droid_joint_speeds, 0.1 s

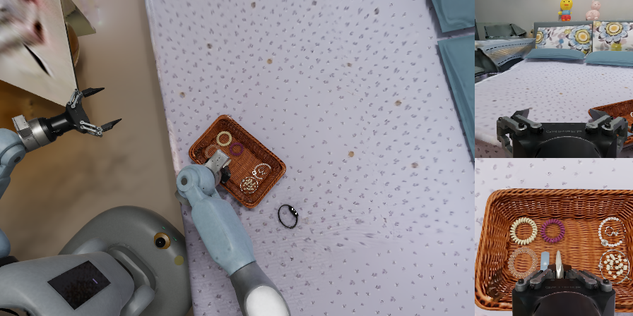R joints 25 68 -75 94 146 -11 68, 520 -8 26, 34 1 -94, 4 -100 0, 11. L joints 95 -60 -71 -134 -41 35 23, 419 325 248, 92 -27 -29, -29 -96 0, 104. Camera 453 -126 1166, 10 9 -99, 68 -73 0

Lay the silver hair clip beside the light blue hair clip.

[-0.03, 0.01, -0.02, -0.02, -0.03, 0.01, -0.03, 1.00, 0.00, 0.00, 0.00, 0.00, 0.00, 0.00, 0.00, 0.00]
